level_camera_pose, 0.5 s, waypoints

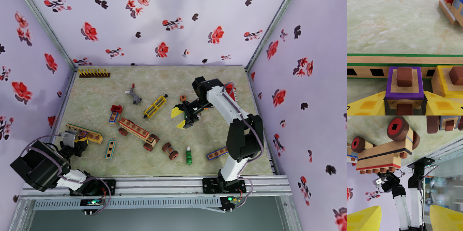R 28 725 373, -76 57 -31, 43 7 -90, 48. L -450 889 350, 25 46 85, 96 -1 -28, 31. Camera 912, 2 88 48, 100 -2 0
R507681343424557469543507410048 L387722338525546585596499472031

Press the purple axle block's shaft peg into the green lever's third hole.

R507681343424557469543508410048 L388722338528539588594507467000
